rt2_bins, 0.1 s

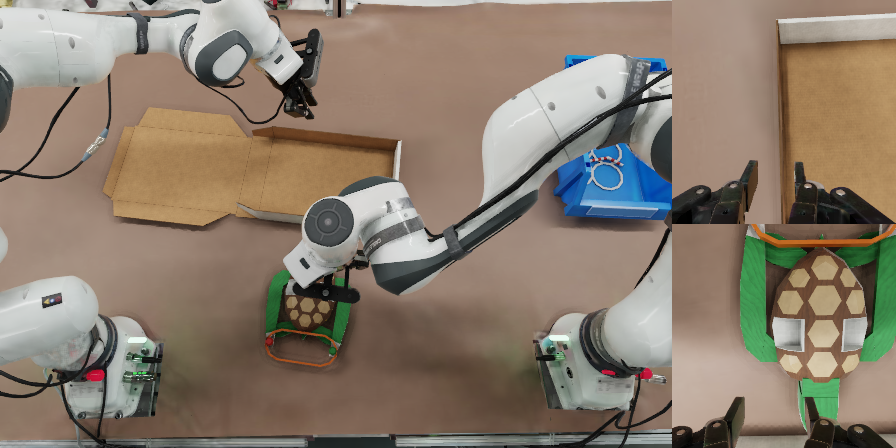R 163 24 119, 11 -2 -99, 14 99 -1, 51. L 534 83 153, -6 -37 -93, -99 14 1, 31. Camera -96 21 1036, 36 0 -93, -1 -100 0

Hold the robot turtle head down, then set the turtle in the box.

0 119 135 128 128 126 127 77 128 128 128 128 128 128 161
